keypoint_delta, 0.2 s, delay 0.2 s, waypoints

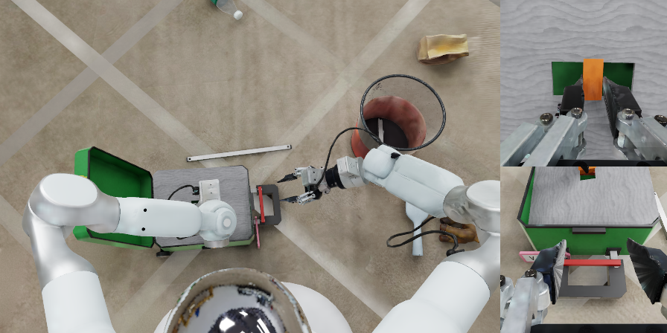R 88 1246 325, -83 56 -7, -9 -1 100, 51. L -138 1313 298, -20 93 32, 98 17 11, 16. Camera 1425, 0 95 30, 100 0 0

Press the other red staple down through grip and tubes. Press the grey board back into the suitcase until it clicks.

R500501500501500496500500505 L485521512510505477542515481
